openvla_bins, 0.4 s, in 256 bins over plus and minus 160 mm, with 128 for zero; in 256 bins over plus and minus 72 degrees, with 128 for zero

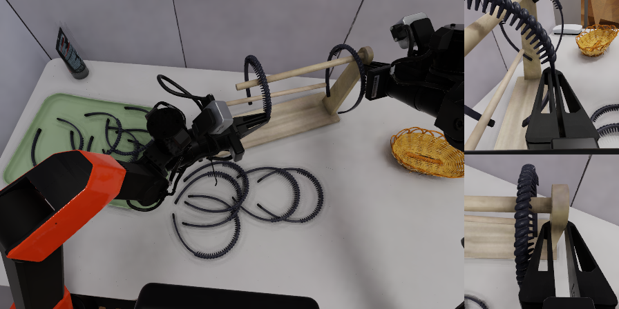R 261 -168 578, -27 -51 82, 95 -28 14, 11. L 61 -68 566, 92 -36 15, 38 88 -27, 2. Camera 657, 0 -45 -89

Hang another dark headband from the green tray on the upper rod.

128 128 128 128 128 128 0 202 111 135 124 130 126 0
